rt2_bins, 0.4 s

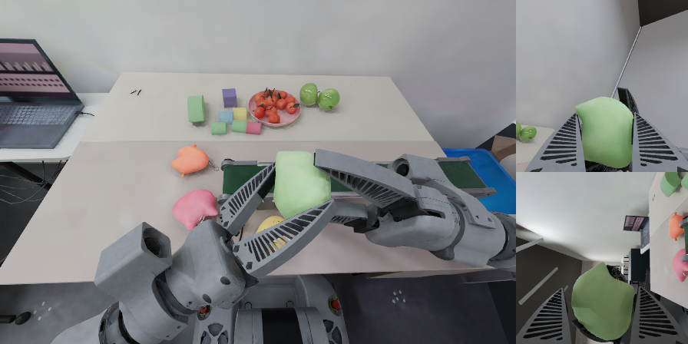R 425 14 275, 20 97 15, 8 14 -99, 119. L 425 17 279, 53 -77 35, -83 -39 41, 89. Camera 309 76 488, 55 -4 -84, -2 -100 3

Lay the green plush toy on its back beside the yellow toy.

0 128 129 129 128 128 128 33 128 128 128 128 128 128 148
